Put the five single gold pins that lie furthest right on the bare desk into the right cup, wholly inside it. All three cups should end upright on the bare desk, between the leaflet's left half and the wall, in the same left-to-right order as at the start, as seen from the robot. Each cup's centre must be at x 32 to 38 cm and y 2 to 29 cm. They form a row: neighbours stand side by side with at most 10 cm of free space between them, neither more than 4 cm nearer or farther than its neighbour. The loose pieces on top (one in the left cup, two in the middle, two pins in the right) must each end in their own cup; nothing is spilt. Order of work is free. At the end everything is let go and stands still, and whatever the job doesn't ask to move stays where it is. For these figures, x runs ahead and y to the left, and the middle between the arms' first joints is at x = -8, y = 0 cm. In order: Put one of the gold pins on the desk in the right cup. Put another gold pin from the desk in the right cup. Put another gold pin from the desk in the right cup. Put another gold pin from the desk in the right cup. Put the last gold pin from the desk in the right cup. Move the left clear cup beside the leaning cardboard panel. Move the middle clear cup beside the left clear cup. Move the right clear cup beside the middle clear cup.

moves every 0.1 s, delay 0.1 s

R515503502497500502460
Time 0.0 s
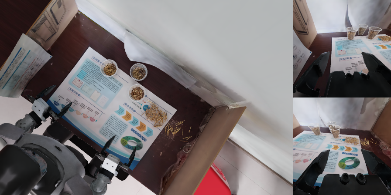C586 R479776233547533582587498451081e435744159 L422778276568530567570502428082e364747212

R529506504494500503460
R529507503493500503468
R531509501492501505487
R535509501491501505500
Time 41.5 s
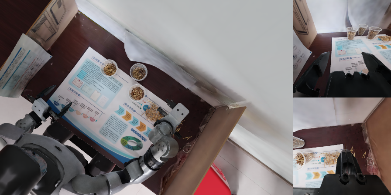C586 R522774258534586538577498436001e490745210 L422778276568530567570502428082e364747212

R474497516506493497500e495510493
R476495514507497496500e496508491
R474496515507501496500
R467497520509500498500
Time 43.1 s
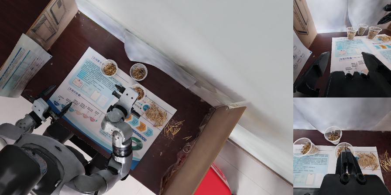C586 R489775277542570559582499443001e475759213 L422778276568530567570502428082e364747212

R501510500
R501510500
R501509500
R502506499
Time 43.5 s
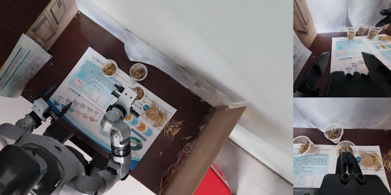C586 R488778278542570558582499442001e474759212 L422778276568530567570502428082e364747212

R503503499
R503502498
R503502498
R504502498
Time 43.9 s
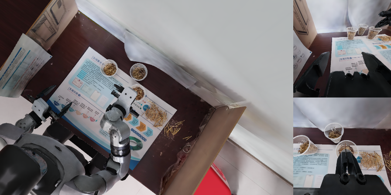C586 R488778278542570558582499442001e474760212 L422778276568530567570502428082e364747212

R504501499
R503501499
hold
hold
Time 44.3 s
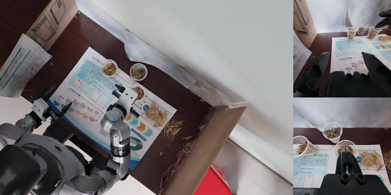C586 R489779277543570557581500441001e474760212 L422778276568530567570502428082e364747212

hold
hold
R500499500500500499509
R500500500500500499509
R500500500500500500506
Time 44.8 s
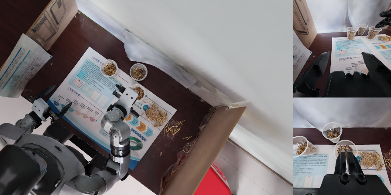C586 R489779277543570557580500440008e474760212 L422778276568530567570502428082e364747212

hold
hold
hold
R500486500502499498500
R500473500505499496500
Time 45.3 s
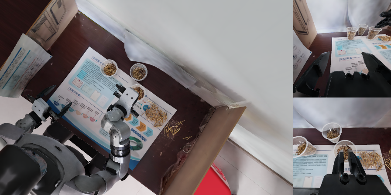C586 R489778277543570558580499441009e474760211 L422778276568530567570502428082e364747212

R510475490505503497500
R521487479503508499500
R529496471501511501500
R521498480501508501500
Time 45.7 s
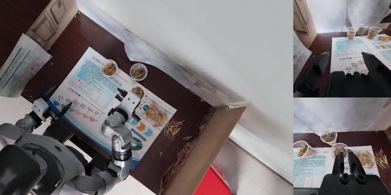C586 R495773271549566557576500435009e475760209 L422778276568530567570502428082e364747212

R521500480500508502500
R524503476499510503500
R530505470498512504500
R522503479499509503500
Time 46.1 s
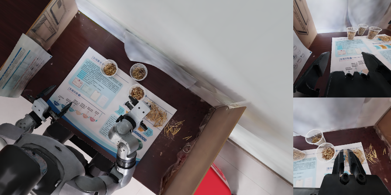C586 R503774263553569550568501427009e477760203 L422778276568530567570502428082e364747212

R522506479499509504500
R525511476498511505500
R530514471497513506500
R522509479499510505500
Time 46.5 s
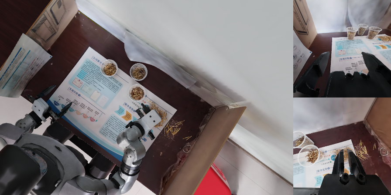C586 R511777255555572541559501419009e478759198 L422778276568530567570502428082e364747212

R522511479499510505500
R524514476499511505500
R529518471498513506500
R523513478498510504500
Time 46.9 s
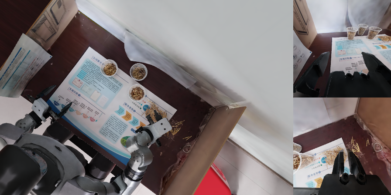C586 R518782247554577534549504413009e479758195 L422778276568530567570502428082e364747212

R523514478499510504500
R522515478499510504500
R523515477499510504500
R520512481499509503500
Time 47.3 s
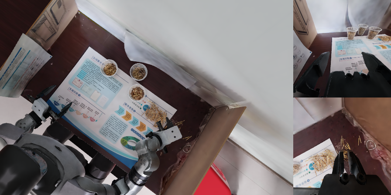C586 R524787241553580528540505408009e480757192 L422778276568530567570502428082e364747212

R516510483499507502500
R514508485499506502500
R512506487499504501500
R510505489500503500500
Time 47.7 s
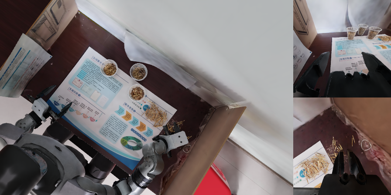C586 R528791237552582524534505406009e480756191 L422778276568530567570502428082e364747212

R509503491500503500500
R509503491500503500500
R510503491
R510502492500503500500
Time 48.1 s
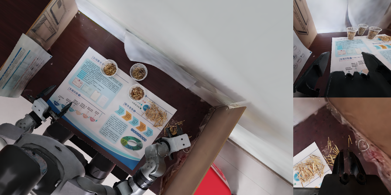C586 R530792235552582523533506406009e481756191 L422778276568530567570502428082e364747212

R508501493
R505500495
R505498497
R505497497
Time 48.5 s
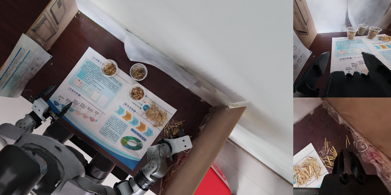C586 R531793234551583522531506405009e481756190 L422778276568530567570502428082e364747212

R504497497
R504497497
R503498498
R502499499
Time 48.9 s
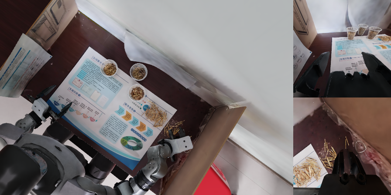C586 R531793233552582522531506405009e481755190 L422778276568530567570502428082e364747212

hold
hold
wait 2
R504505501
R507511502
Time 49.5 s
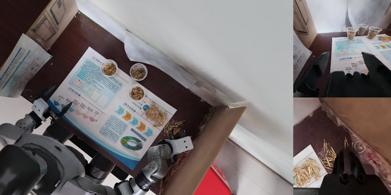C586 R532793233552582522530506405009e482755190 L422778276568530567570502428082e364747212

R505513501
R501512500
R499507500
R498505501
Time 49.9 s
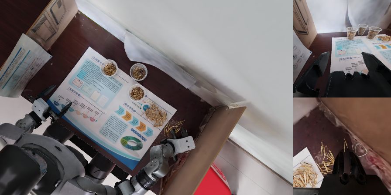C586 R534796233553582522530506405009e482755191 L422778276568530567570502428082e364747212

R497503501499499500495
R497503501499499500495
R497502501
R497502501
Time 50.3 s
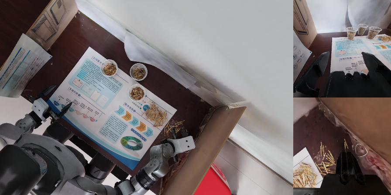C586 R534796233553582521530505405000e482755191 L422778276568530567570502428082e364747212

R497503501500499501505
R497502500500499501505
R496502501499499505500
R495502502497499509500
